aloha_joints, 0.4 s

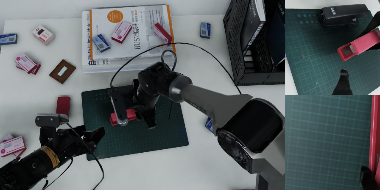R joints 42 116 -74 11 49 -72, 276 -13 39, -4 17 -99, 96 27 1, 25. L joints -40 61 -14 18 -7 -56, 200 111 128, 60 -53 -60, -24 -83 50, 57. Camera -3 -10 854, 38 -2 -93, -3 -100 0
[-0.697, 1.069, -0.240, 0.310, -0.122, -0.984, 0.57, 0.733, 2.018, -1.296, 0.185, 0.856, -1.260, 0.25]

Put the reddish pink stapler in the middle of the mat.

[-0.574, 1.178, -0.196, 0.563, -0.331, -0.805, 0.56, 0.733, 2.018, -1.296, 0.185, 0.856, -1.260, 0.14]
